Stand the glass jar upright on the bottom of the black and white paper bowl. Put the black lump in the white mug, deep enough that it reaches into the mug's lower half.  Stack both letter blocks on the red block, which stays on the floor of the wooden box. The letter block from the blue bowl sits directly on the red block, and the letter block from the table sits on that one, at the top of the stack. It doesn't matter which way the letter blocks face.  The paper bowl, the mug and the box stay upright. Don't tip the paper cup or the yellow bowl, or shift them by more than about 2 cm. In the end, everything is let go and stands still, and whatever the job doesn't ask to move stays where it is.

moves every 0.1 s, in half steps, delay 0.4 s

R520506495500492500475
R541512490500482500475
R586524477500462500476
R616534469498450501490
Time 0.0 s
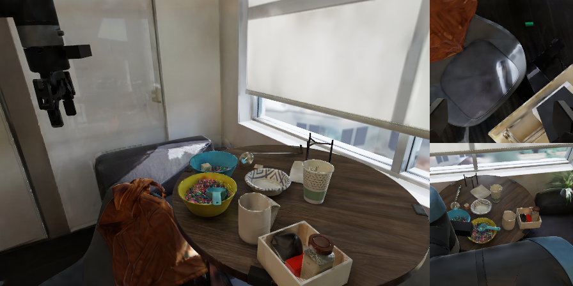C522 R411542392501600502520502402085

R640542462498440501500
R641542464498440501500
R640542462500440500500
R641542464500440500500
R642542461500440500500
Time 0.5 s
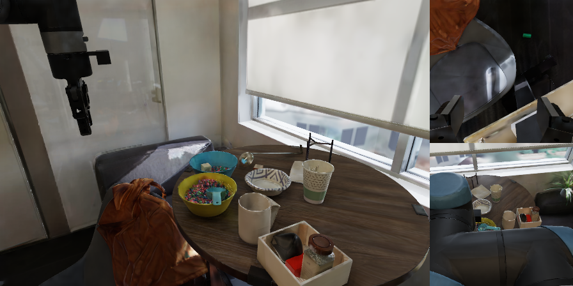C522 R427546388501600502543502410060

R643542463498440501500
R640542462498440501500
R641542464500440500500
R640542462500440500500
R642542461499440498500
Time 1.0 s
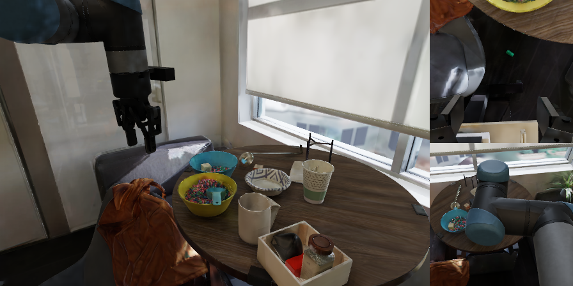C522 R463556379500600502583501444060

R642544461497438499500
R642544461498438501500
R642544461498440501500
R640542462500440500500
R640544462500440500500
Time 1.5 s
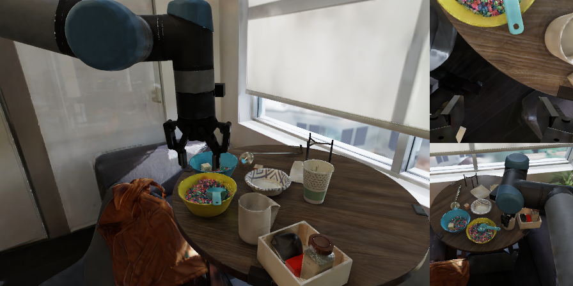C522 R496565371500600501599500489060

R640546462498440501500
R619542465498450501500
R598534470498458501500
R551520484499476503500
R521512492499490503500
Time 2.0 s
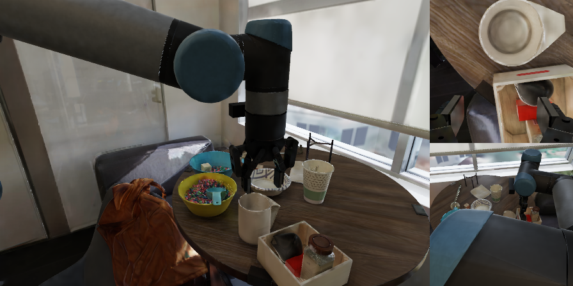C522 R525573364501600501595499533060

R496506498
R497506499
R497506499
R497506499
R497506499
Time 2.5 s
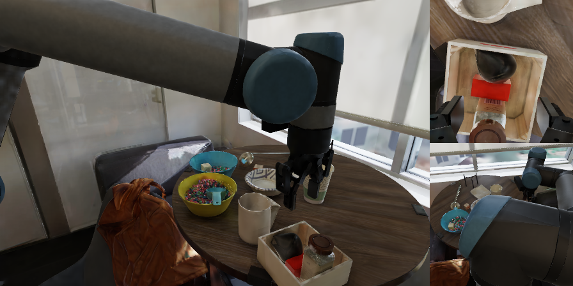C522 R541577360500600500584500554060

R497504499
R499504498
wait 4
R490520506
R481538511500498500500
R482576513
R489596509
R496608505
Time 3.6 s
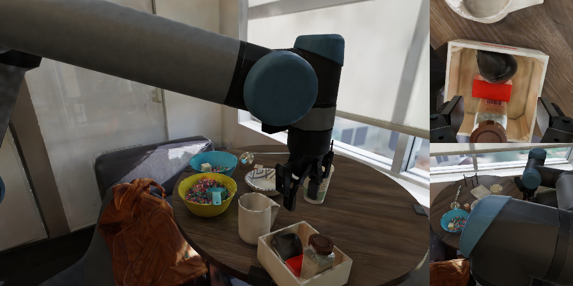C522 R541579360500600500585500553060

R498602504
R499572503
R498548504
R498518504
R499510503
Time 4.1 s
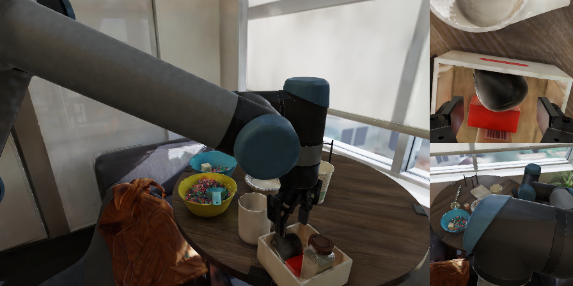C522 R538597361500600500584500554060

hold
hold
hold
hold
R499500503500500500460
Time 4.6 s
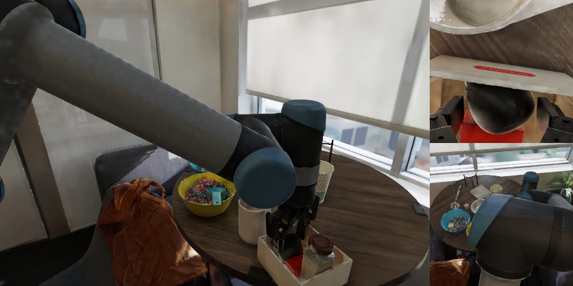C522 R538605361500600500584500554060

R499498503500500500460
R499498503500500500460
R501498502500500500460
R500498500500500500460
R500498500500500500460
R500488500502500499460
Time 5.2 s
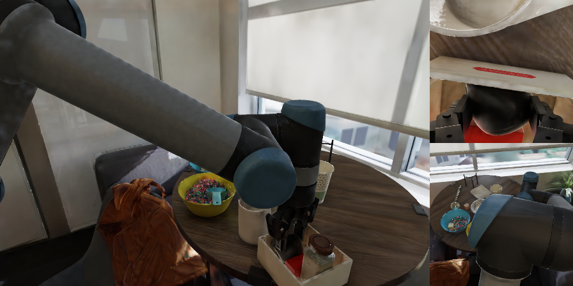C522 R538605361500600500584501554045

R500478500
R500470500
R502470499
R504462500
R504456500
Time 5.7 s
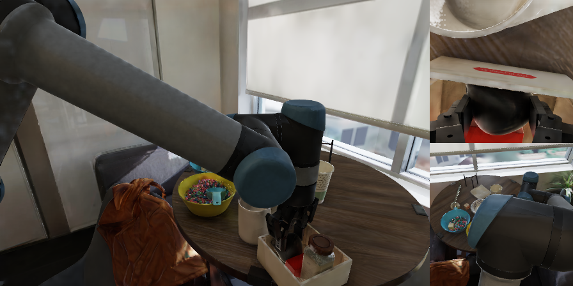C522 R538605361500600500584500554045

R504420500
R504390500
R502356503
R496350509
R463390545
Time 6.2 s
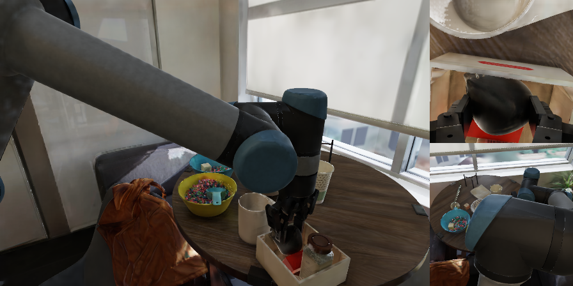C522 R537599361499600500584501554045

R434438578
R426486587
R438502573
R467506538
R486498515
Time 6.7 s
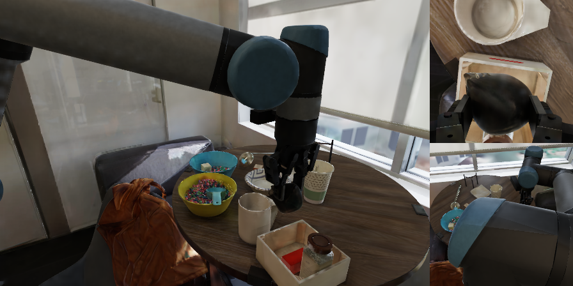C522 R533574366499600500584501554045

R502492499
R500492500
R500494500
R502496499
hold
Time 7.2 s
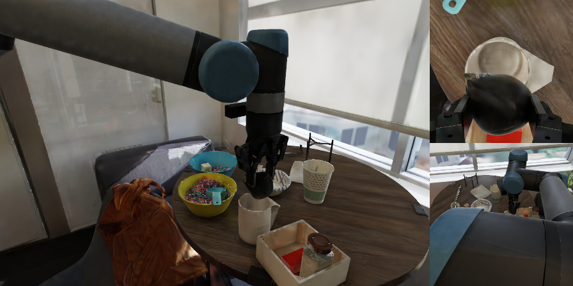C522 R523575378499600500584500554045

hold
R494514506
R489530513
R487542514
R491542512
R494544506
